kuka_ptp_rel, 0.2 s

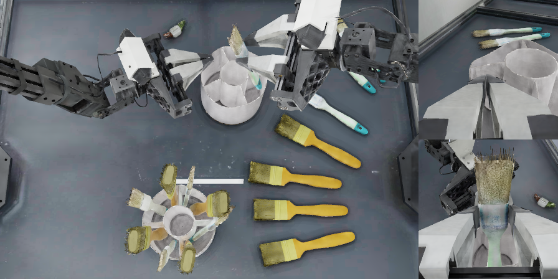R joints -22 -18 39 11 5 -16, 148 -62 260, 28 84 -47, 96 -29 6, 26. L joints 23 25 40 0 -58 0, 204 3 110, 41 -90 -12, -91 -42 1, 0. Camera -148 -4 822, 28 0 -96, -1 -100 0

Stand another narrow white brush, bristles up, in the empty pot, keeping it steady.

R: PTP_REL {A1 0.73, A2 3.99, A3 -0.73, A4 9.83, A5 -7.46, A6 -10.98}
R: GRIP(0.0)
L: PTP_REL {A1 -0.20, A2 0.03, A3 -0.09, A4 -0.23, A5 0.05, A6 0.08}
